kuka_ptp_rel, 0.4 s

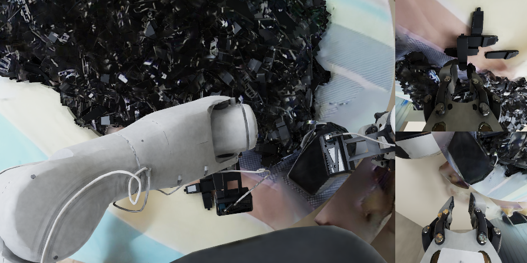R joints 92 -24 -91 -128 -6 -42 64, 277 -346 184, 0 0 -100, 99 -11 0, 35. L joints -19 -102 38 -74 99 -48 26, 357 -77 50, 0 0 -100, 11 99 0, 18. Camera 188 7 968, 25 -7 -97, -26 -97 0

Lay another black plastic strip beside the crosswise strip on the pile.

R: GRIP(35.7)
L: PTP_REL {A1 0.64, A2 0.09, A3 0.48, A4 0.19, A5 0.15, A6 0.44, A7 -0.27}
L: GRIP(0.0)
